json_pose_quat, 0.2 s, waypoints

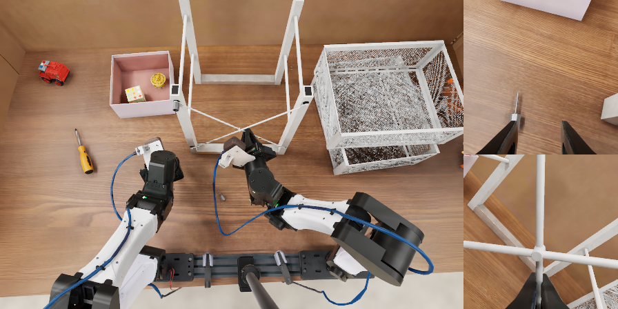R 335 -6 178, 99 14 -8, 16 -69 71, 4. L 294 238 81, 71 17 -68, 32 -94 9, 31. Camera 19 47 893, 33 -1 -94, -2 -100 0
{"right": {"position": [0.335, -0.006, 0.178], "rotation": [0.217, 0.657, 0.331, 0.642], "gripper": 0.004}, "left": {"position": [0.294, 0.238, 0.081], "rotation": [0.023, -0.902, -0.165, -0.398], "gripper": 0.031}}

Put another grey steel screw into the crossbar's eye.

{"right": {"position": [0.335, -0.005, 0.178], "rotation": [0.216, 0.657, 0.331, 0.641], "gripper": 0.000}, "left": {"position": [0.285, 0.251, 0.058], "rotation": [0.059, -0.909, -0.163, -0.380], "gripper": 0.032}}
